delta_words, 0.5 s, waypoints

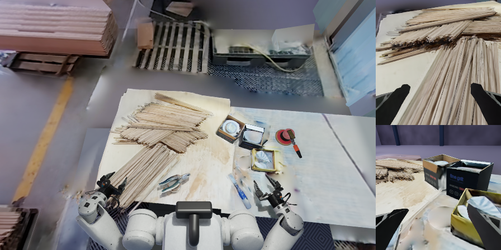R 413 1159 189, -38 28 88, 92 5 38, 82. L -401 1145 207, 28 58 76, 93 3 -37, 82. Camera 1297, -1 91 42, 100 1 0

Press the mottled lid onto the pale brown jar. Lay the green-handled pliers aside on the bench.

R left 15 up 13 away 37 tipaway 3 ccw 9 tipright 21 L right 41 down 5 near 2 cw 5 close 20
